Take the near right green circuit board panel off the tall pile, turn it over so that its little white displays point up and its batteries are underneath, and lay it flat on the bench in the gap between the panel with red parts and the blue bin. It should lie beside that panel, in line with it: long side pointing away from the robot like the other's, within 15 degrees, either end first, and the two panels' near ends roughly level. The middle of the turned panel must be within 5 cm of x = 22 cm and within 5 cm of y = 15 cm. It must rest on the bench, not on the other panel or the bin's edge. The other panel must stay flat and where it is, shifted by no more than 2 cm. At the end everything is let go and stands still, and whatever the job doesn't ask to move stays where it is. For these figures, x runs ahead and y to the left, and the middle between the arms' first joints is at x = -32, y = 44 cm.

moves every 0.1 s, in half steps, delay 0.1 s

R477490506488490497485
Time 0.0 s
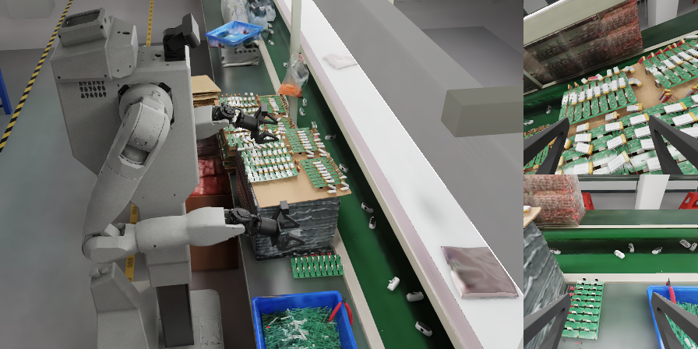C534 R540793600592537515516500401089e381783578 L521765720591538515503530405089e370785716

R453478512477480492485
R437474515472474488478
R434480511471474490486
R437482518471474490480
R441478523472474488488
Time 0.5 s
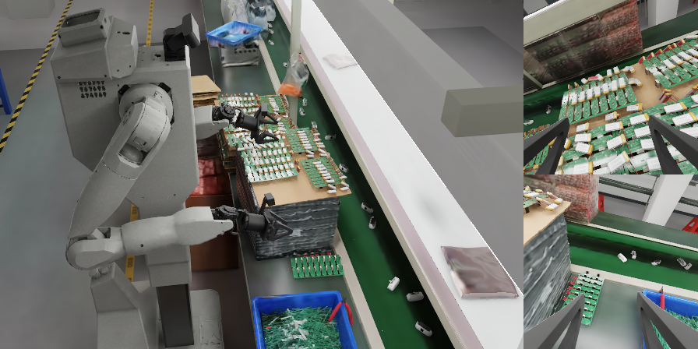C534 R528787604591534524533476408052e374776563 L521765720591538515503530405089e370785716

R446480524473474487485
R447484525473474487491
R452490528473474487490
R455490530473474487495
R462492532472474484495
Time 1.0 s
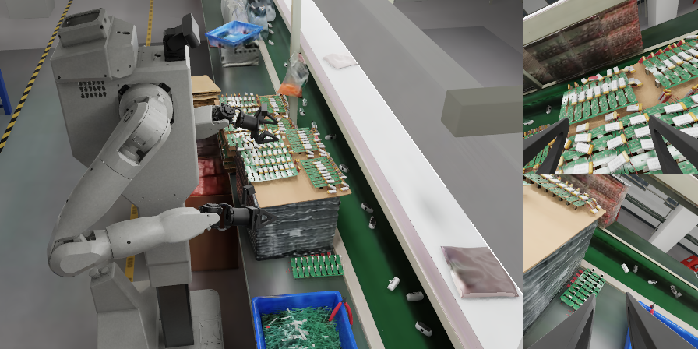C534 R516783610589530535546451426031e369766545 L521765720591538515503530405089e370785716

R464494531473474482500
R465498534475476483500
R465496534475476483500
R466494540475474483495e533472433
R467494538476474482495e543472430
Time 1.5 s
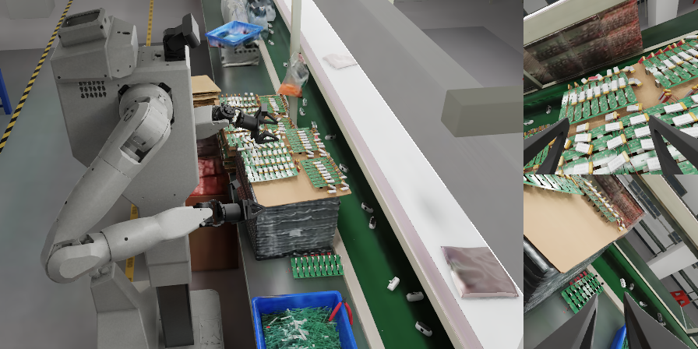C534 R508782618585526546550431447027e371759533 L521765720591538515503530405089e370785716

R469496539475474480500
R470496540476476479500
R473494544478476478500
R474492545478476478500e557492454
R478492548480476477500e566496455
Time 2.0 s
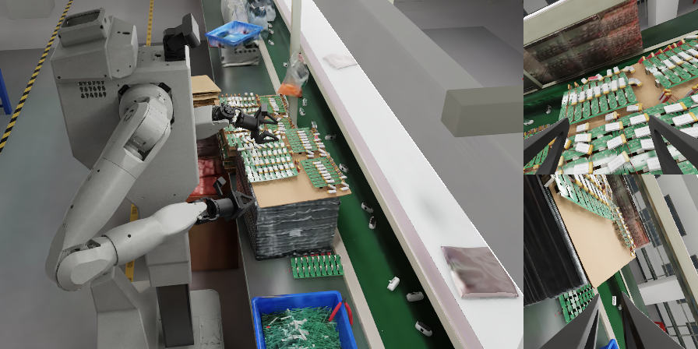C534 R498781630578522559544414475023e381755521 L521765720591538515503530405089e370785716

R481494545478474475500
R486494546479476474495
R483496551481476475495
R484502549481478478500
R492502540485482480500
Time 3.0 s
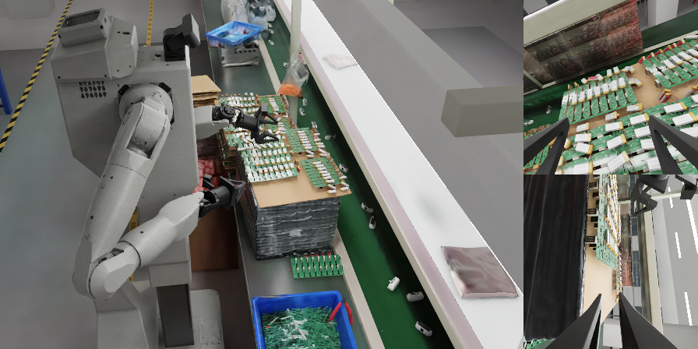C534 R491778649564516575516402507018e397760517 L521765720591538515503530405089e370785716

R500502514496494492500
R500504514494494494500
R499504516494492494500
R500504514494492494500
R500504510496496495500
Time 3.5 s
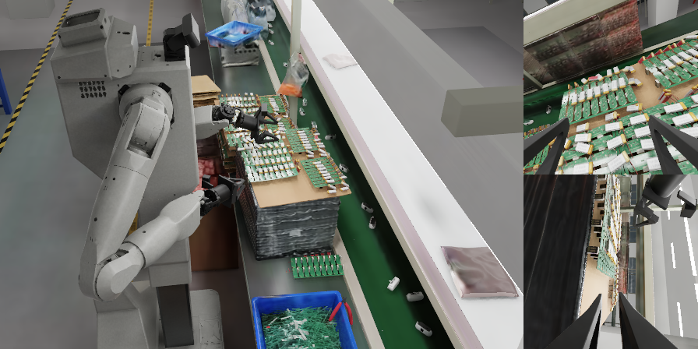C534 R491778652561515578510401511018e400762517 L521765720591538515503530405089e370785716

R501504503
R500506500
R500506500
R500506500
R500506500
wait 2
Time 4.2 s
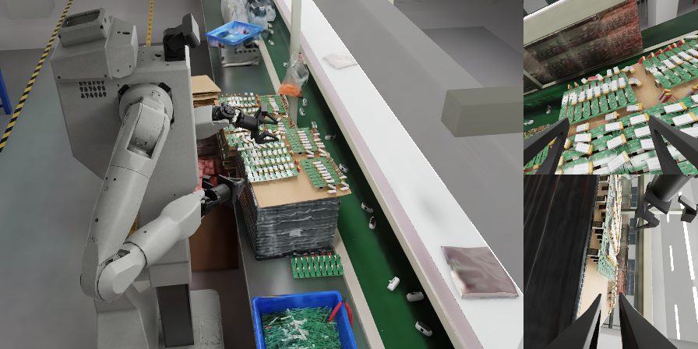C534 R491779653561515578509401512018e401763518 L521765720591538515503530405089e370785716

hold
hold
R509512518
R517522536501498498500
R525528546
R529524543
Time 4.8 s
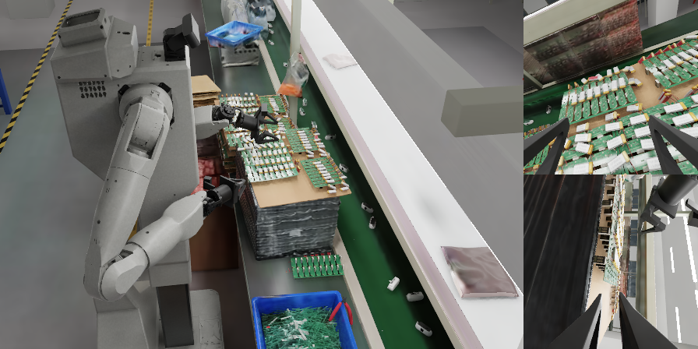C534 R492783658560515579508401512018e402767523 L521765720591538515503530405089e370785716

R530514542
R531502540
R530492535
R526488530
R514486515
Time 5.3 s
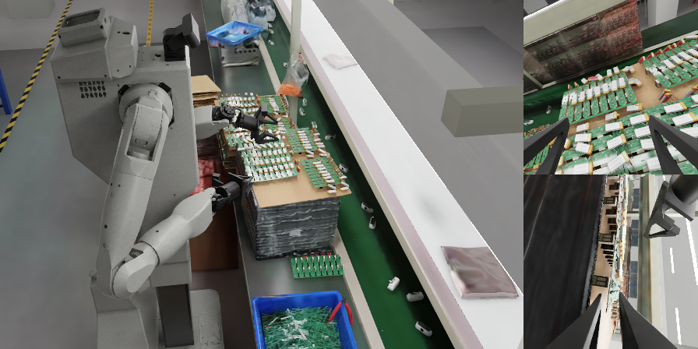C534 R499784667560514578508401512018e405775533 L521765720591538515503530405089e370785716

R507484504503500499500
R508488491505506496500
R513492485505512496500
R519496479505516496500
R516498480507516497500
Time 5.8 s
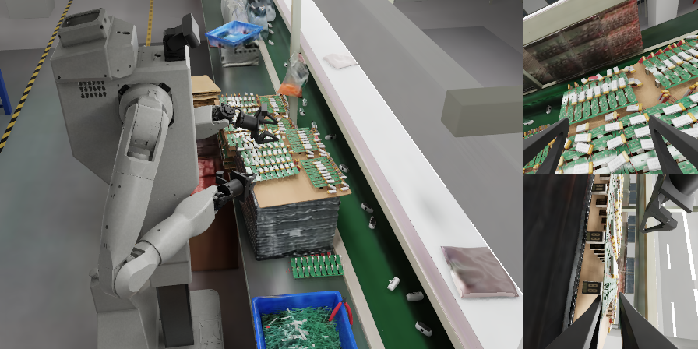C534 R502782666565511575506401509018e405777535 L521765720591538515503530405089e370785716

R511498488505510496481
R504502493504504498481
R499498497504502498495
R499496497
R501484496504502498500
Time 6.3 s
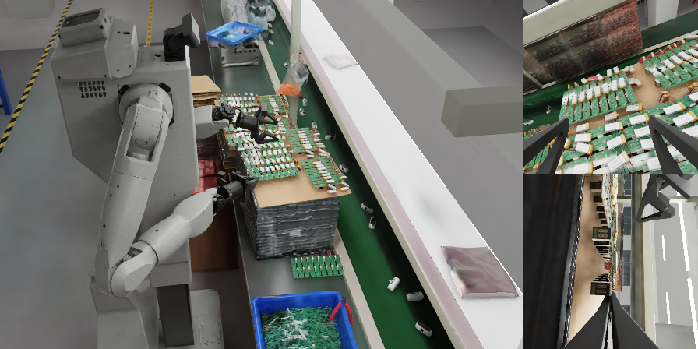C534 R503782664568507573504400506002e403777536 L521765720591538515503530405089e370785716

R502476494
R503458488505500496498
R503444485506500494498
R502460489
R499484494
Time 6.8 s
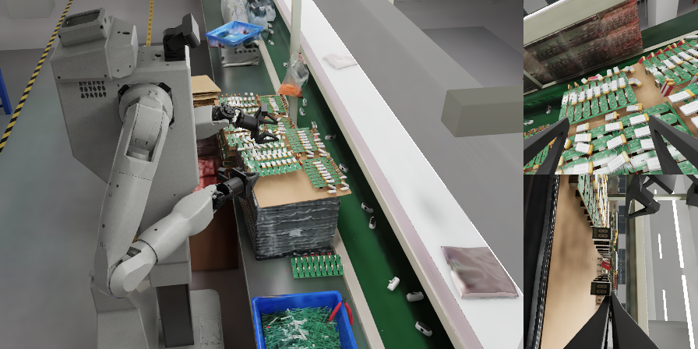C534 R504775662569503572501400503002e403776535 L521765720591538515503530405089e370785716

R498496499
R498496499
R499496497
R498496499
R500496500
R500494500
R500496500
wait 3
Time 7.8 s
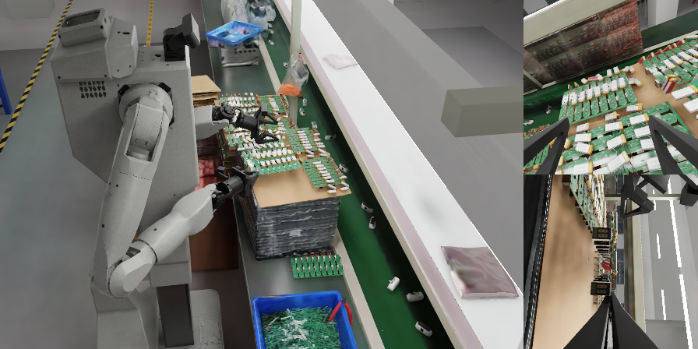C534 R504774662569503572502400503002e402775534 L521765720591538515503530405089e370785716

R502486482514500507498
R504474462528502512498
R504474452534502514498
R499482456533500515498
R500488457533500515498
R501486455534502514498
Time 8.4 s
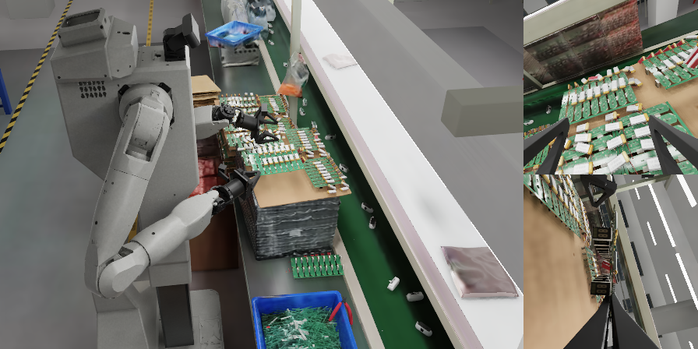C534 R506767652571489570513405472002e397771531 L521765720591538515503530405089e370785716

R502490458536502515498
R502498458535500516498
R505504457533500515498
R506508458533502515498
R508512460532504517498
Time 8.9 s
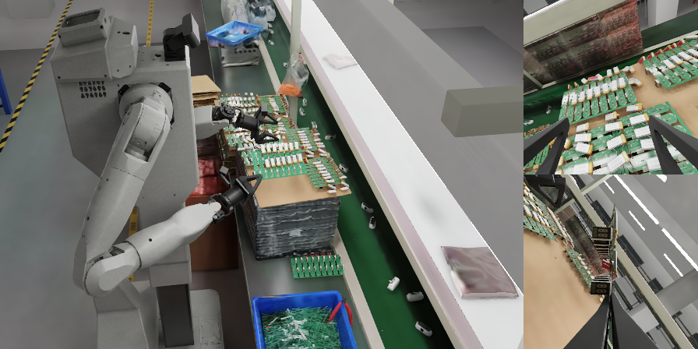C534 R507765641574476563523421443002e391768529 L521765720591538515503530405089e370785716

R509518458532504517498
R510520456535506516498
R512524457535508516498
R514528458533508515498
R515528460533510515498
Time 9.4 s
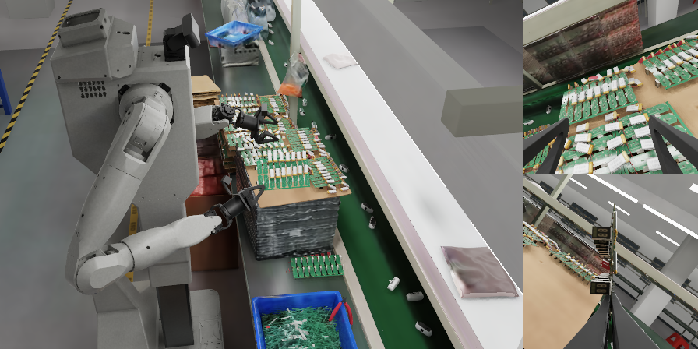C534 R510769630581469550529446421002e386767532 L521765720591538515503530405089e370785716

R518532459533510515498
R516530462534510514498
R516532465534510514498
R518534466535510512498
R518532469534510511498
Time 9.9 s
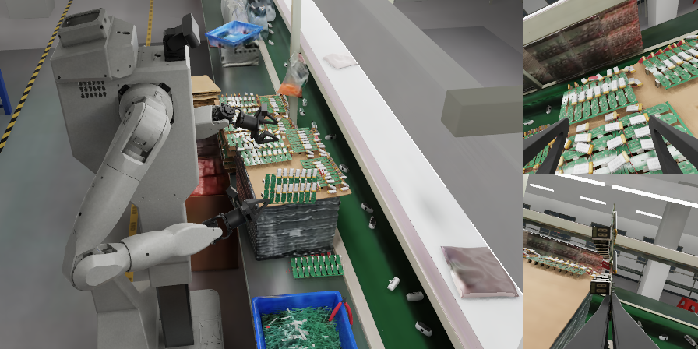C534 R514776620589468531525478406002e382770537 L521765720591538515503530405089e370785716

R520532470534510511498
R520526475536508507498
R519524479537508506498
R518524483537508506498
R519524486537506506498
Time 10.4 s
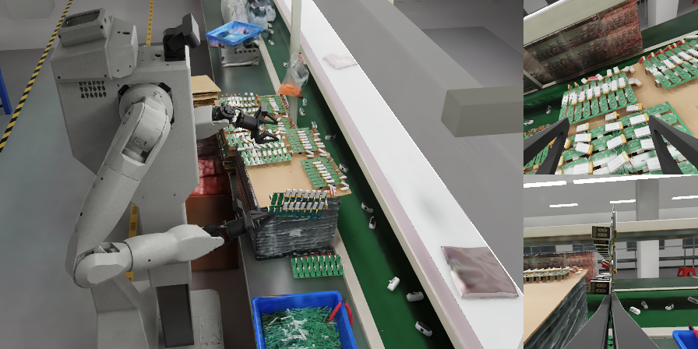C534 R519784612594469512516512402002e383773544 L521765720591538515503530405089e370785716

R521522487537506503498
R522520488535506502498
R523520491536506500498
R524520492538504501498e508522542
R524522492538504501498e504522548
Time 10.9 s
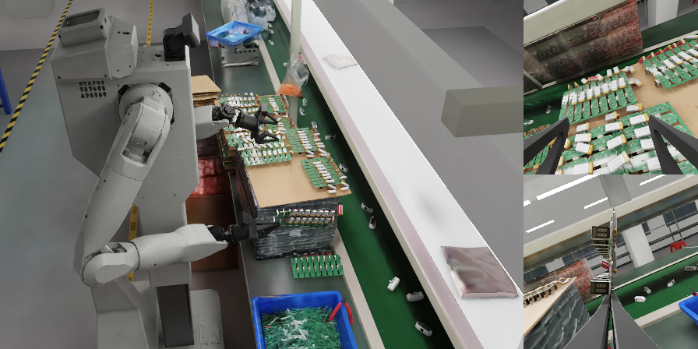C534 R524790609596473496509545411002e386778550 L521765720591538515503530405089e370785716

R521522490538506501498
R523522494536506500498
R525520495534504499498e506520548
R526516493536504497498e499518559
R521524495540506501498
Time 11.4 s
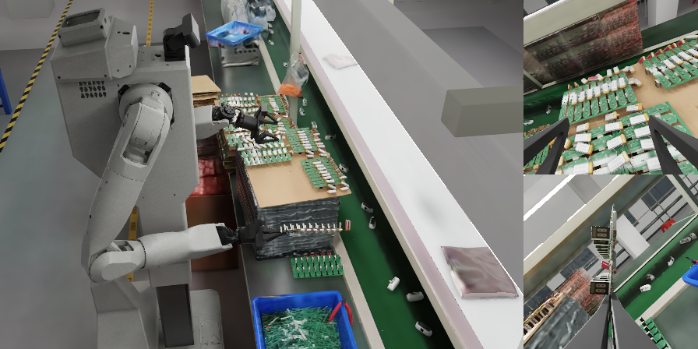C534 R529796605596479483503570429002e388781557 L521765720591538515503530405089e370785716

R513528509539504502498
R519522503535502502498e492512562
R522522493535504502498e480510583
R514528500541506504498e474508596
R506538516542504506498
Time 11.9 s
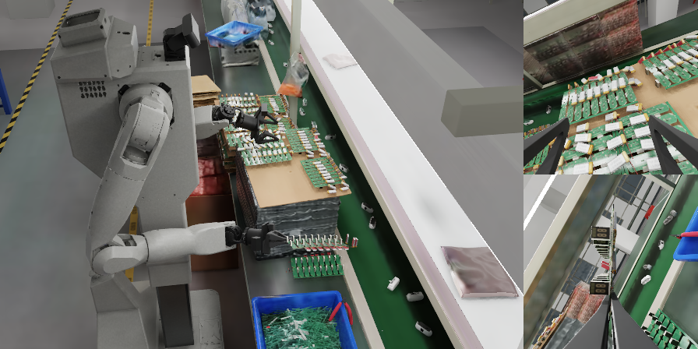C534 R535803603596492472497592461002e387785571 L521765720591538515503530405089e370785716

R505536511537504506498
R510532500535504505498e482498587
R512530496534504504498e482498594
R508532503538506504498e486496585
R503534517534504506498
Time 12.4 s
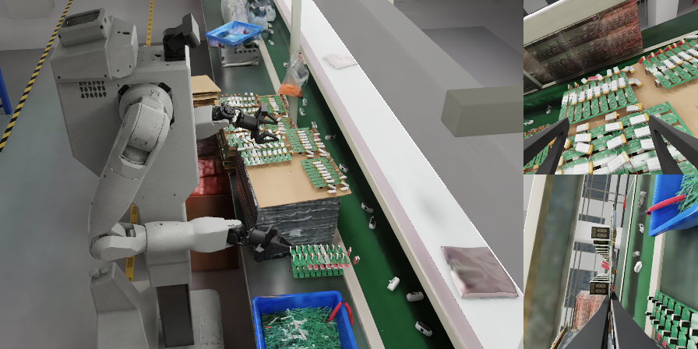C534 R537812604595508469489599494002e384785587 L521765720591538515503530405089e370785716

R503522509522502503498
R505508496508502498498
R504504493507502497498
R504508501510502500498
R503510502514502500498e507504493
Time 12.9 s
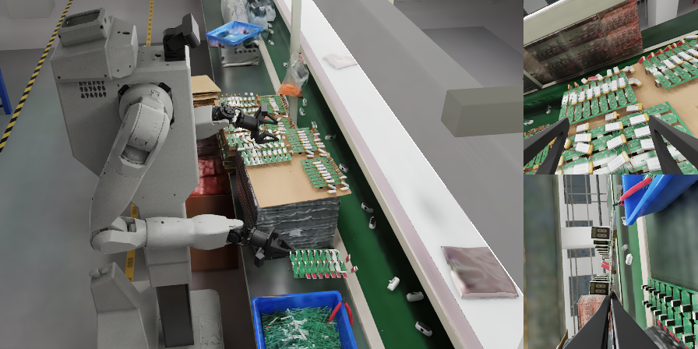C534 R537818604594517469485599509002e383785593 L521765720591538515503530405089e370785716

R506508502513502499498e509504490
R508506503511500498498
R508500496507500497498
R506498499
R504496501
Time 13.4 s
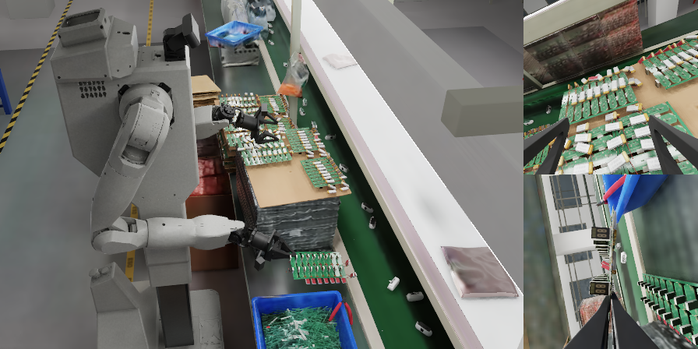C534 R537821605593521470484597519002e384785593 L521765720591538515503530405089e370785716

R504494501e506502492
R504494501
R504492501
R504494498
hold
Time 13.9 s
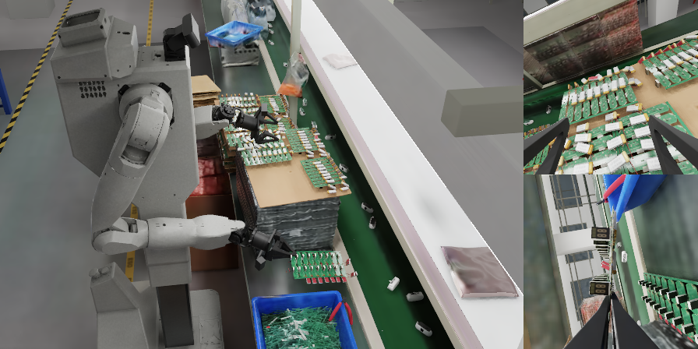C534 R537820605593521470485597519002e385785593 L521765720591538515503530405089e370785716

hold
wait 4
R498530499
R498560496
R498566496
R497560493499502504498
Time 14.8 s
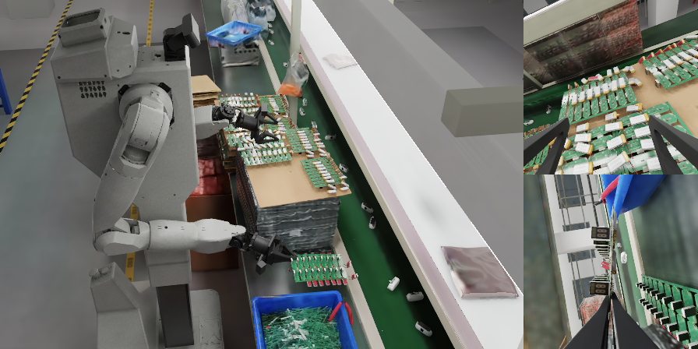C534 R537829604593520470485597517002e386786593 L521765720591538515503530405089e370785716

R501544498e517508492
R503542499502502501498e521508490
R502536497502504501498
R503526488500506500498
R502524489502508501498
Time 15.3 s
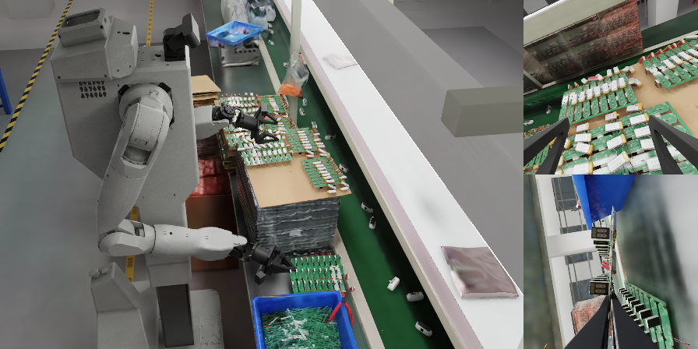C534 R537838602593520468485597517002e390787593 L521765720591538515503530405089e370785716

R502518494e513504495
R500514500e512504486
R502512501500502500498
R502512487
R501516491500504500498
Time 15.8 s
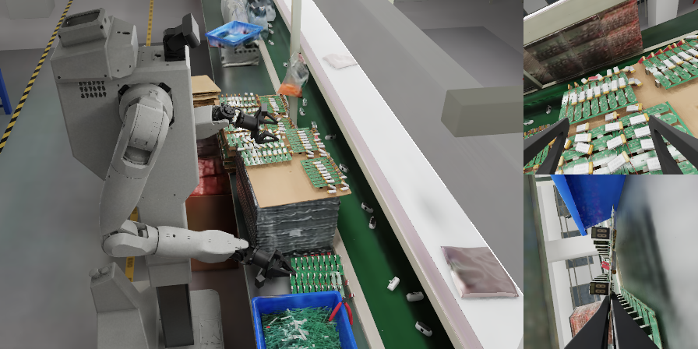C534 R538841601591520464486597518002e392788593 L521765720591538515503530405089e370785716

R499512497
R500508500e506502492
Re504502491
hold
hold
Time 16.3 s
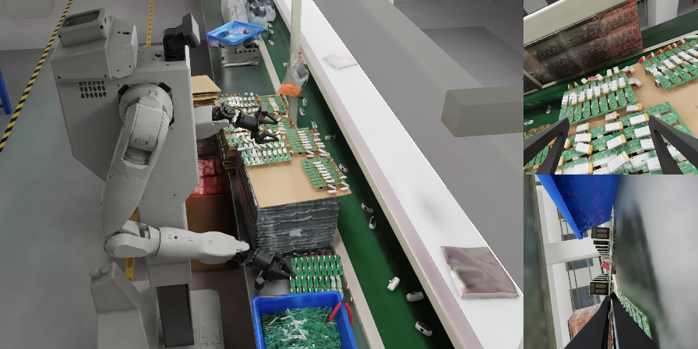C534 R538843602591520463486597519002e393789593 L521765720591538515503530405089e370785716

R501500496
hold
hold
R499508502502496508514
R498514503502494518509
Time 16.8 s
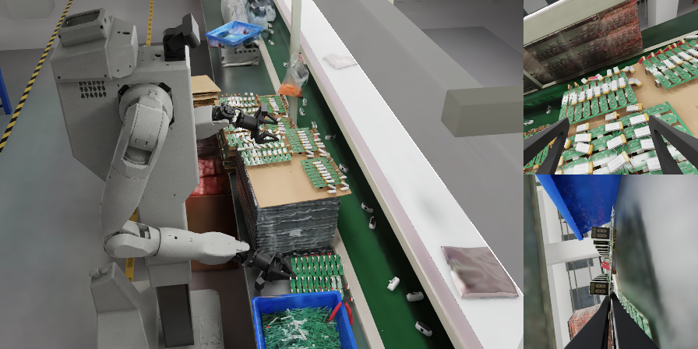C534 R538843601591521464485597519004e393789591 L521765720591538515503530405089e370785716

R497516501499490523509
R497514501497490522500
R497516498496488524505
R497518498496488524500e501500477
R498516499495488521500e500498486
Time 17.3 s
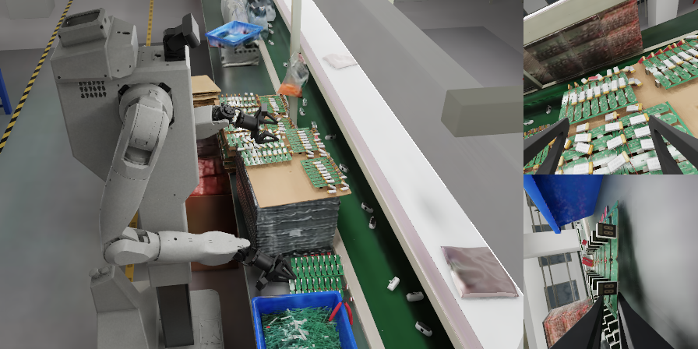C534 R538848602587540473462591513017e394789583 L521765720591538515503530405089e370785716

R497516498497490522500
R483510510500490514500
R476500508499494504500e473492508
R464498500e457488524
R448508506501500503500
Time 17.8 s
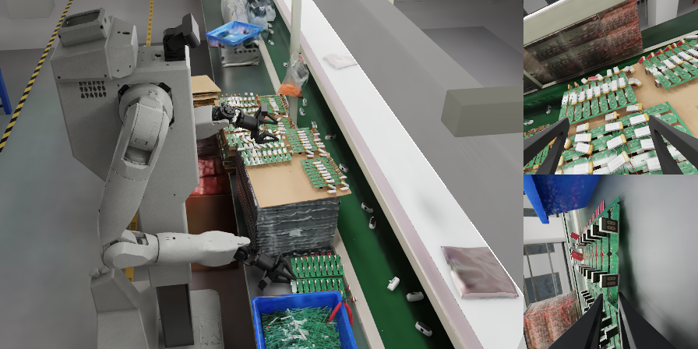C534 R536848601586546476455589508017e392788579 L521765720591538515503530405089e370785716

R444494518505494503512
R452472504506494502512
R467436492504494501517e448476484
R477416487504492501511e454476479
R488442492503496499506
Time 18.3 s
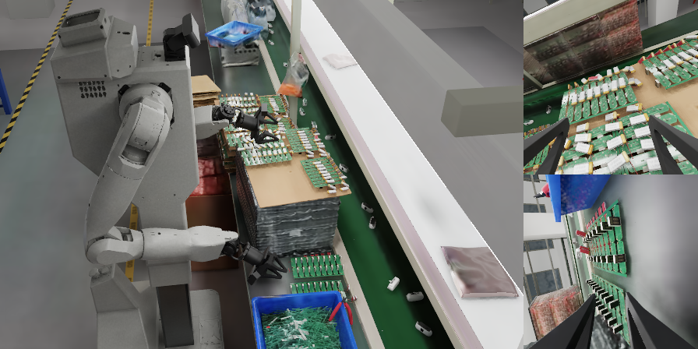C534 R527837603587547483454588509038e382784579 L521765720591538515503530405089e370785716

R491484499
R490516500
R492512502
R493508503
R493508503
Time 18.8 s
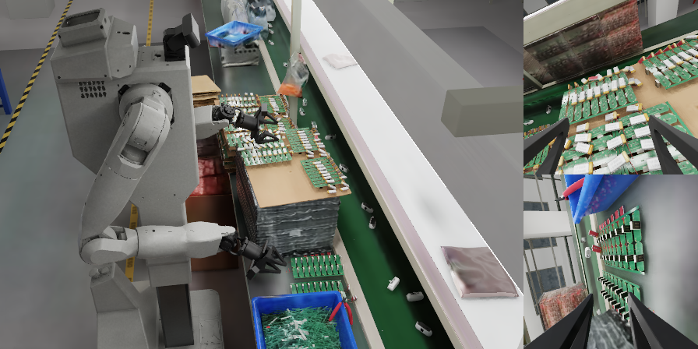C534 R527833602587546484455589509038e379782577 L521765720591538515503530405089e370785716

R496506502
R497504501
R498504499
hold
hold
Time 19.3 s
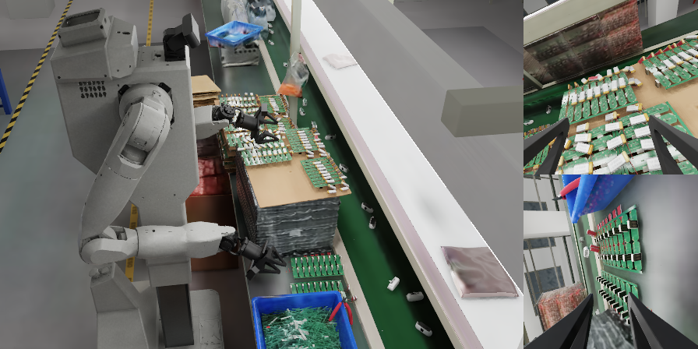C534 R527834603587547484454588509038e379782577 L521765720591538515503530405089e370785716

hold
hold
hold
hold
hold
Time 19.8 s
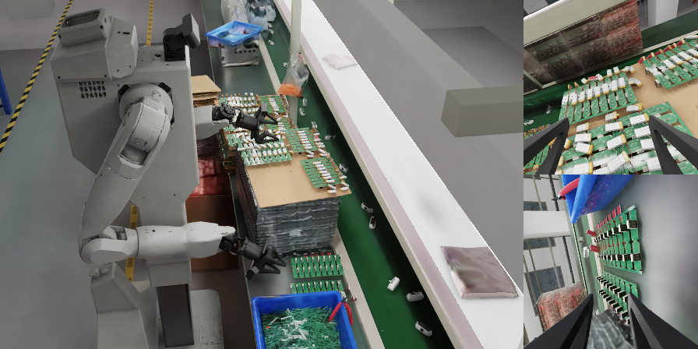C534 R527834603587547484454588509038e379782577 L521765720591538515503530405089e370785716

hold
hold
hold
hold
hold
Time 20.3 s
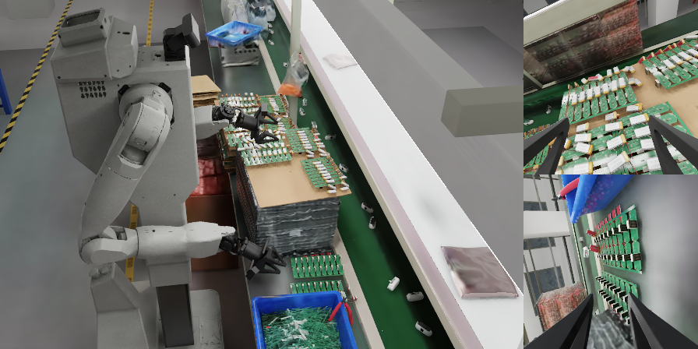C534 R527834603587547484454588509038e379782577 L521765720591538515503530405089e370785716

done
